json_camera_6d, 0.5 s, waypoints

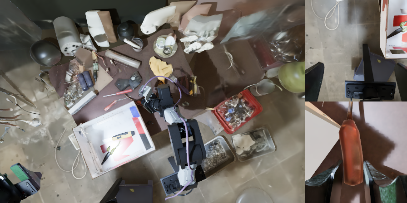R -43 18 964, -75 -12 65, 45 -81 37, 25. L -409 252 550, -20 -28 94, 92 -38 8, 87. Camera 990, 0 -17 -99
{"right": {"position": [-0.043, 0.018, 0.964], "rotation": [-0.486, -0.573, -0.660, 0.450, -0.811, 0.373], "gripper": 0.025}, "left": {"position": [-0.409, 0.252, 0.550], "rotation": [-0.336, -0.878, -0.340, 0.919, -0.384, 0.083], "gripper": 0.087}}

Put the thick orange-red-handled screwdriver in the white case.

{"right": {"position": [-0.073, -0.016, 0.807], "rotation": [-0.471, -0.521, -0.712, 0.409, -0.844, 0.347], "gripper": 0.000}, "left": {"position": [-0.409, 0.252, 0.550], "rotation": [-0.336, -0.878, -0.340, 0.920, -0.384, 0.083], "gripper": 0.087}}
